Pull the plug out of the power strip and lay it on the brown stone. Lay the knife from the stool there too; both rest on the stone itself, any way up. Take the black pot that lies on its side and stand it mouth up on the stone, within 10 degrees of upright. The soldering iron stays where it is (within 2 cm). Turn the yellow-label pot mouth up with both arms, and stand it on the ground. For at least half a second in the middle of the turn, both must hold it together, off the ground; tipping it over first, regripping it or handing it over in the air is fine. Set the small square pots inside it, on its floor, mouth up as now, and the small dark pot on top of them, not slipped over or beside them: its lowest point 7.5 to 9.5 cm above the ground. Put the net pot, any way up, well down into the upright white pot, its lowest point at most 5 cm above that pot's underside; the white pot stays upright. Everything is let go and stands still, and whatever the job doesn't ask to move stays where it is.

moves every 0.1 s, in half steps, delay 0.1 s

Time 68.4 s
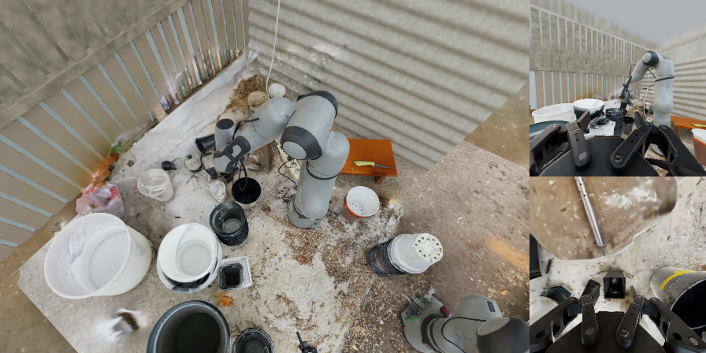C563 R449787402492599492574501433065e528640363 L508699234461490592592500539088e625644220

R496508499
hold
hold
hold
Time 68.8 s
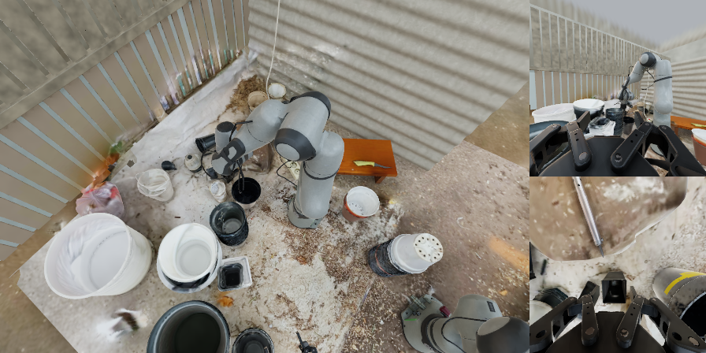C563 R448789402491599492574501433065e524641363 L508699234461490592592500539088e625644220

hold
R498500500500500500460
R498500500500500500460
R498500502500500500460
R500500500500500500460
